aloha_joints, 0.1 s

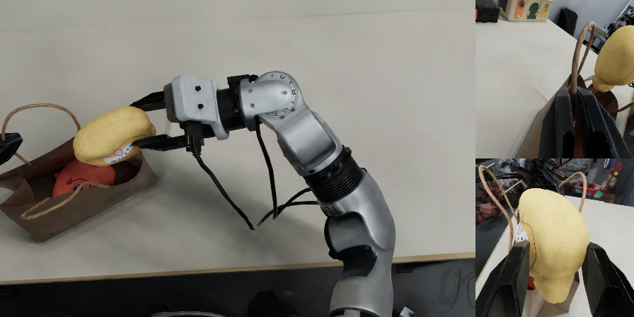R joints -73 -28 27 15 40 29 62, 306 79 230, -10 98 -19, 99 12 7, 34. L joints -20 66 23 14 -58 48 -70, 298 234 203, 54 -83 -14, -72 -54 44, 3. Camera 91 -37 936, 24 -1 -97, -3 -100 0
[-0.342, 1.157, 0.403, 0.241, -1.015, 0.844, -1.218, 0.04, -1.268, -0.489, 0.471, 0.260, 0.689, 0.502, 1.085, 0.42]

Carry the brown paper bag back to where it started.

[-0.342, 1.157, 0.403, 0.241, -1.015, 0.844, -1.219, 0.00, -1.269, -0.482, 0.469, 0.253, 0.690, 0.505, 1.074, 0.00]
